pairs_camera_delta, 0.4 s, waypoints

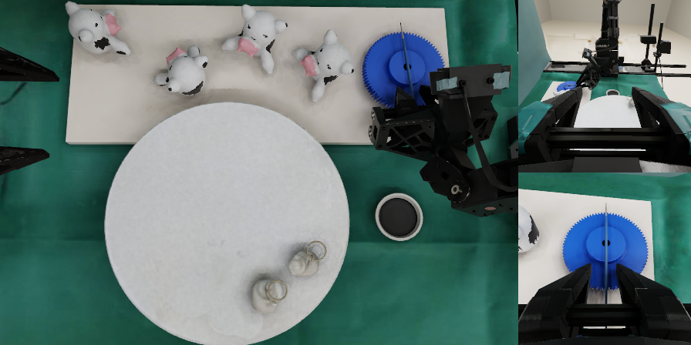R 214 -114 668, -10 -68 72, 99 -10 5, 27. L -180 -49 381, 100 1 0, -1 97 -26, 56. Camera 677, 3 -20 -98

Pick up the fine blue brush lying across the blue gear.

R: position x=+1 y=-1 z=+1 rotation rx=+0.0 ry=+0.3 rz=+0.1 grip=-4 | L: position x=+0 y=+0 z=+0
